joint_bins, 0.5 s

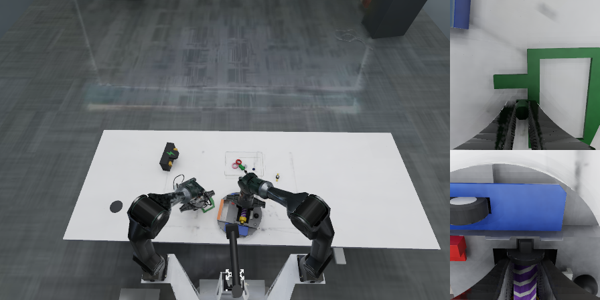R joints 45 107 -67 5 57 51, 221 -54 53, -11 2 -99, -19 -98 0, 19. L joints -33 102 -46 7 34 -71, 249 155 18, 9 5 -99, 50 -87 0, 11. Camera -110 8 1059, 53 2 -85, 1 -100 -2

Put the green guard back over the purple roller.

132 128 133 122 120 136 0 128 116 122 125 146 131 0
